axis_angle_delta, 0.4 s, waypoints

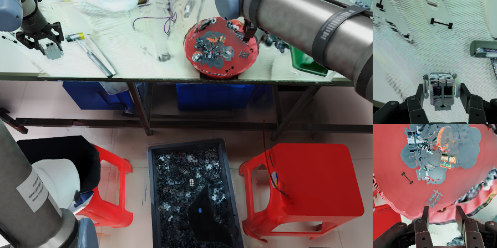R 700 -165 820, 2 0 -100, 100 -7 2, 40. L 683 496 749, 0 0 -100, 36 -93 0, 52. Camera 77 1 1463, 42 2 -91, 3 -100 -1

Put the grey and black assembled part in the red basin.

right position: -1.5 0.6 2.6; rotation: -0.56 0.82 0.07 0.1; gripper: 4.0
left position: 0.0 0.0 0.0; rotation: -0.19 0.87 -0.46 0.1; gripper: 1.2
